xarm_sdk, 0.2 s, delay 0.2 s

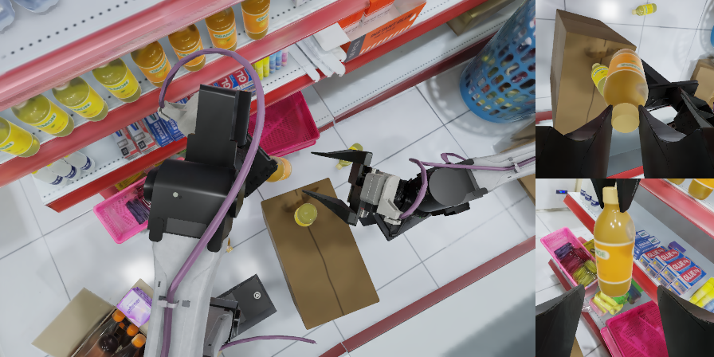R 151 -29 657, 67 73 8, 67 -66 34, 68. L 199 51 702, 30 -35 -89, 13 -91 40, 23. Camera 78 109 1229, 18 -11 -98, -50 -87 0
right.set_servo_cartesian([151.0, -29.4, 657.3, 76.8, -69.6, 149.9])
right.set_gripper_position(668)
left.set_servo_cartesian([198.8, 51.3, 702.4, 155.8, -13.1, 14.1])
left.set_gripper_position(223)

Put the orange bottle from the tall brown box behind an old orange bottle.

right.set_servo_cartesian([157.3, -17.8, 652.1, 77.5, -70.3, 149.3])
right.set_gripper_position(665)
left.set_servo_cartesian([199.5, 51.3, 702.5, 155.7, -13.2, 14.1])
left.set_gripper_position(0)
